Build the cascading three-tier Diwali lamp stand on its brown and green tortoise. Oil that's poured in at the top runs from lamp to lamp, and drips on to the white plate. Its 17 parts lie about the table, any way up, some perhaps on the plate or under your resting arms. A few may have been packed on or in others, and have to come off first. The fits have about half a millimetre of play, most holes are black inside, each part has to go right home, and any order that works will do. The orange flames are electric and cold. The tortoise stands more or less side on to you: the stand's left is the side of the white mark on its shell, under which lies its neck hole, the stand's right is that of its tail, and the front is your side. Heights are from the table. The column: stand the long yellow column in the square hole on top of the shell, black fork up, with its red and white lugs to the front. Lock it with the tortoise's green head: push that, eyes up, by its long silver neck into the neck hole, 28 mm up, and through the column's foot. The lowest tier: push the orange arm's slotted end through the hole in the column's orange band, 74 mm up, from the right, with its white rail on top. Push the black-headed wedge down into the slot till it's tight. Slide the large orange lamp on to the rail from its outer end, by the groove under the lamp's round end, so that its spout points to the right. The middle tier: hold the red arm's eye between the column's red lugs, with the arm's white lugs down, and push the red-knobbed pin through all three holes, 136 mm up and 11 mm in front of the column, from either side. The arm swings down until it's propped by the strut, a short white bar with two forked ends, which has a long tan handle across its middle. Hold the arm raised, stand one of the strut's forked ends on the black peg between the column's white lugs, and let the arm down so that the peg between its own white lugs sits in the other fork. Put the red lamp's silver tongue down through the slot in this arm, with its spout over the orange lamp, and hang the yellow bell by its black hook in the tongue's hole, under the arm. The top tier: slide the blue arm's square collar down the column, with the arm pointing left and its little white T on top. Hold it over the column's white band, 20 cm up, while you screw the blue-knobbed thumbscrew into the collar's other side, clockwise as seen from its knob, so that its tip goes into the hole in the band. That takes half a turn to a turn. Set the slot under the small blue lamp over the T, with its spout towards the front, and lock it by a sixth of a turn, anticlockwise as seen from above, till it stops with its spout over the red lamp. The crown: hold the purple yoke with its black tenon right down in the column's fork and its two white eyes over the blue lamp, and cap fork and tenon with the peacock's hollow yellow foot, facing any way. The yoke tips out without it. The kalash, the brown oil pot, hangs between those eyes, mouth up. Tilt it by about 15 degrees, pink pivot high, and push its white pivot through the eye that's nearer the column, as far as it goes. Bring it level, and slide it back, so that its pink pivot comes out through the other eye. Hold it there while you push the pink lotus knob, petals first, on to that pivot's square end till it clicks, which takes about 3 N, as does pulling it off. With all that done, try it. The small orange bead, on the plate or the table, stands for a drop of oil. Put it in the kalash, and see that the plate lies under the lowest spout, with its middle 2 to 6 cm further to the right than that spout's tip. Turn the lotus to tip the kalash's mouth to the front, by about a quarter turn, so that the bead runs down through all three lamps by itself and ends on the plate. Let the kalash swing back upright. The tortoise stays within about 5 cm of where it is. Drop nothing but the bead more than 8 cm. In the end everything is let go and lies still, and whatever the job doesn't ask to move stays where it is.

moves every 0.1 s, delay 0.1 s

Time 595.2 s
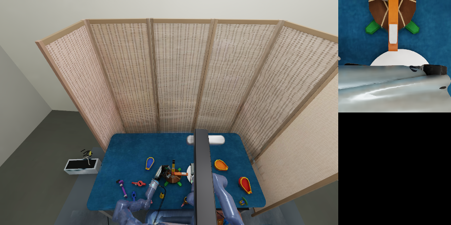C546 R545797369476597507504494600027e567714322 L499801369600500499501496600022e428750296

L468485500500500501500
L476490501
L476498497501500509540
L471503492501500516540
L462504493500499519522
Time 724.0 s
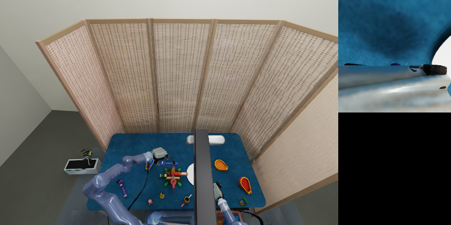C546 R593817343538587531437500578021e627746252 L485754368518589459578512562036e418673305

L500506500
L500507500
L500505499
L500504499
L499506500
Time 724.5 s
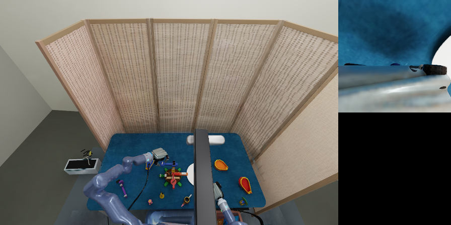C546 R593817343538587531437500578021e627746252 L485756368518589459578512562036e418675306

L499507500
L500505499
L500505499
L500506500
L500507500
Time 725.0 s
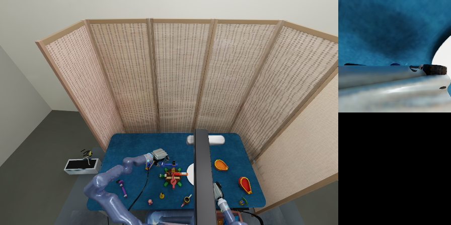C546 R593817343538587531437500578021e627746252 L485759368518589459578512562036e417677306

L499505500
L499505500
L499506500
L499507500
L499505500
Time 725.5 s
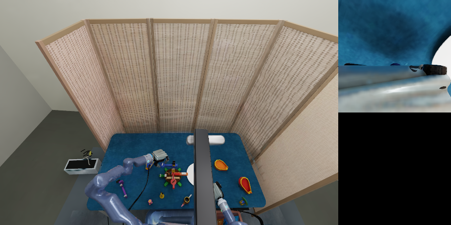C546 R593817343538587531437500578021e627746252 L485762368518589459578512562036e416679307

L500505500
L500506500
L499507500
L499505500
L499505500
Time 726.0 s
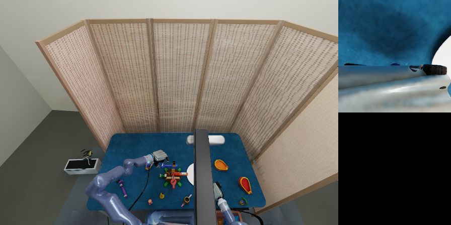C546 R593817343538587531437500578021e627746252 L485764368518589459578512562036e416681308

L499506500
L499507500
L499505500
L499505500
L499506500
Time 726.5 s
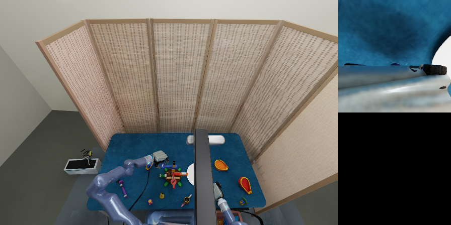C546 R593817343538587531437500578021e627746252 L485766368518589459578512562036e415683308

L499508500
L499505500
L499505500
L499506500
L499508500
